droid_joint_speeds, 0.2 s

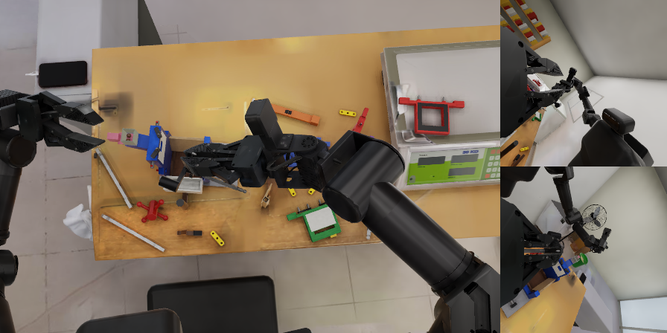R joints 32 -107 -48 -120 -117 34 28, 404 -81 295, 18 89 -42, 83 -37 -43, 11. L joints -54 31 -34 -73 62 -25 -90, 451 83 354, -35 -90 26, -78 12 -62, 36. Camera 206 -187 1113, 21 -1 -98, -6 -100 0

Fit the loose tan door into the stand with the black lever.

[0.07, -0.46, -0.08, 0.47, -0.32, 0.11, 0.25, 1.00, 0.04, -0.24, -0.01, 0.09, 0.04, -0.15, -0.08, 0.65]
